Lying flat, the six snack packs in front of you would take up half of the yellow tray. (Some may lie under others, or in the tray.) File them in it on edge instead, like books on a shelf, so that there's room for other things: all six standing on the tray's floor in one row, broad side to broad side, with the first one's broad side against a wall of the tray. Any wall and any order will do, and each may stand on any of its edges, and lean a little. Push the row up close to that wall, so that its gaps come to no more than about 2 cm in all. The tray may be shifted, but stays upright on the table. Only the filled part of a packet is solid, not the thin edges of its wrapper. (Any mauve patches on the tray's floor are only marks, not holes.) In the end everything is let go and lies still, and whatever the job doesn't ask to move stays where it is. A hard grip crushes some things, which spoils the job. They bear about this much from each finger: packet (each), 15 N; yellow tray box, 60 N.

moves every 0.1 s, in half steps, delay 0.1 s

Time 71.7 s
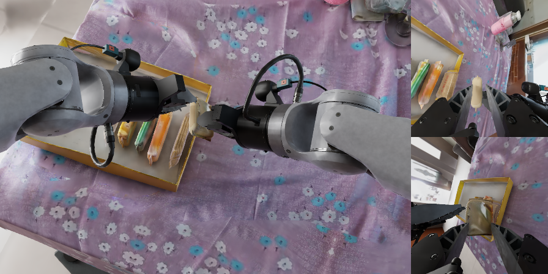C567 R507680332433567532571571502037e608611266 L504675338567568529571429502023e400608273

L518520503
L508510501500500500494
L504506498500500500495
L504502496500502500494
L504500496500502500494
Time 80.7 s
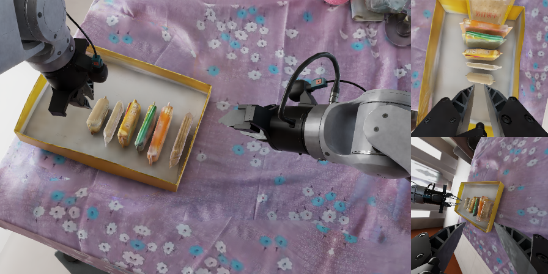C567 R517673328433567532571571502053e615606255 L454696348518598497480501402018e424589289

L496502500500516502500
L498500500500508500500e496508500
Le494508499
hold
hold
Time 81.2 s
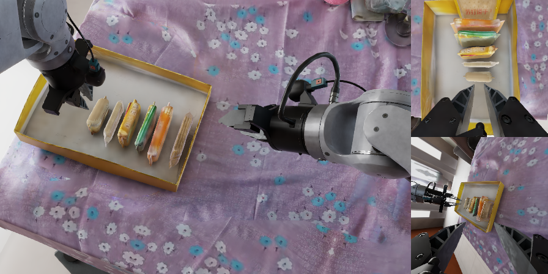C567 R517673328433567532571571502053e615606255 L454697348517598495470501405018e425591289

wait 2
L500510500
L498520500
L498540500
L498554502
L502554498498502498500
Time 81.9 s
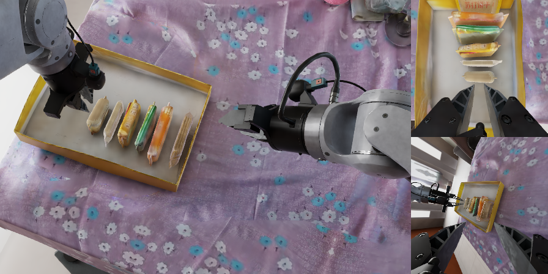C567 R517673328433567532571571502053e615606255 L453702349517598496471501404018e425594290

L504546496
L516528495495500490500
L527514492495500484500
L533506491497500484500
L537504489497500486500
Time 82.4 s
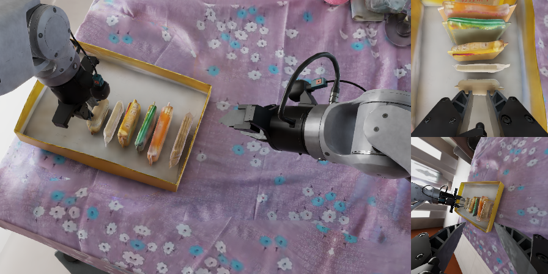C567 R517673328433567532571571502053e615606255 L456710348523597493470500405018e427602291

L539502487497500492500
L541502487
L547500486
L547498490
L547498488e504502502
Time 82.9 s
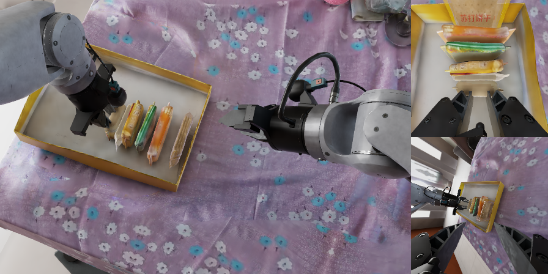C567 R517673328433567532571571502053e615606255 L466711344529595491471500404018e428602291

L547498488e504504502
L549500486
L545504486
L541502487
L535502487
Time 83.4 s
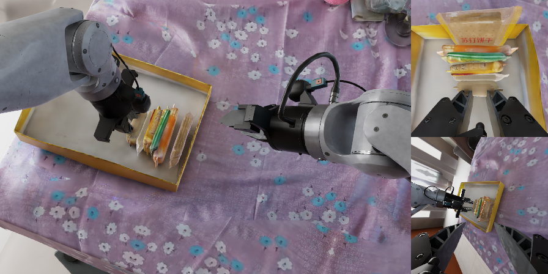C567 R517673328433567532571571502053e615606255 L475711342529595491471500404018e430602292

L527500492
L524498494
L514498497
L508498499
L496488504
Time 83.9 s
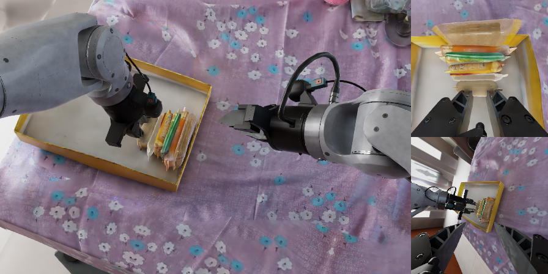C567 R517673328433567532571571502053e615606255 L480711340529595491470500404018e431602292

L487478507
L481452510
L479432510
L475414512
L471406514
